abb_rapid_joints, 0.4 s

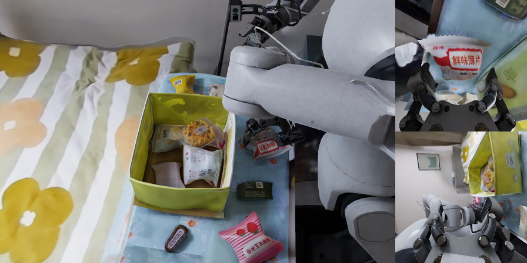R joints -64 12 16 -120 56 -46 13, 294 -244 260, 59 79 -15, -4 -16 -99, 93. L joints 1 -112 36 -78 155 -35 53, 191 -97 51, -7 12 -99, 87 50 0, 115. Camera 280 610 923, 10 -63 -77, -99 -15 0
T_ROB_R: MoveAbsJ [-63.5,11.9,15.8,-119.9,56.1,-45.6,13.5], vmax, fine, tool0;
T_ROB_R: g_MoveTo 92.8;
T_ROB_L: MoveAbsJ [1.1,-111.8,36.4,-78.4,155.4,-34.7,53.2], vmax, fine, tool0;
T_ROB_L: g_MoveTo 115.1;

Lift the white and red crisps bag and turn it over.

T_ROB_R: g_MoveTo 92.1;
T_ROB_L: MoveAbsJ [3.2,-112.0,37.9,-77.2,156.1,-34.2,51.7], vmax, fine, tool0;
T_ROB_L: g_MoveTo 105.9;
